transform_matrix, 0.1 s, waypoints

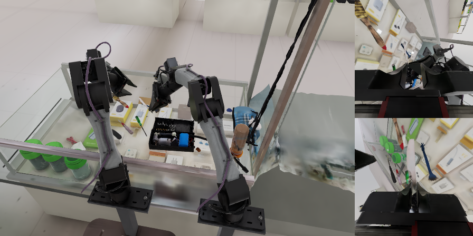R 420 185 49, 0 71 -71, 46 -63 -63, 11. L 439 279 129, 68 -34 -64, 42 -54 73, 39. Camera -370 -74 774, 71 13 -69, 18 -98 0
right matrix: 0.887 0.462 -0.005 0.420 0.330 -0.626 0.706 0.185 0.323 -0.628 -0.708 0.049; gripper: 0.011
left matrix: 0.596 0.420 0.685 0.439 0.772 -0.536 -0.343 0.279 0.223 0.733 -0.643 0.129; gripper: 0.039

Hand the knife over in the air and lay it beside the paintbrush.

right matrix: 0.871 0.491 0.011 0.421 0.313 -0.572 0.758 0.195 0.378 -0.657 -0.653 0.085; gripper: 0.000
left matrix: 0.594 0.429 0.681 0.438 0.774 -0.535 -0.339 0.279 0.219 0.728 -0.650 0.129
